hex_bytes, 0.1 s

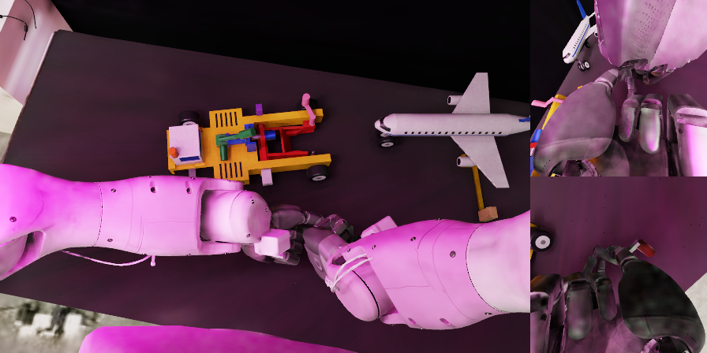R 157 751 113, 48 72 50, 88 -39 -28, 12, tips -43 -86 195, -42 -106 195, -26 -78 97, -6 -81 91, 13 -87 80. L 111 738 131, 99 13 -3, -13 91 -38, 9, tips -45 89 189, -46 106 189, -28 80 95, -8 83 91, 11 89 80. Camera 802, 0 95 30, 100 0 0

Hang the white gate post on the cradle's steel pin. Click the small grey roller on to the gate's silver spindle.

800800800800800800FFF8008008008008008008008008008008008008008008007FD800812800800800FFF800800800800800800800800800800800800800800800
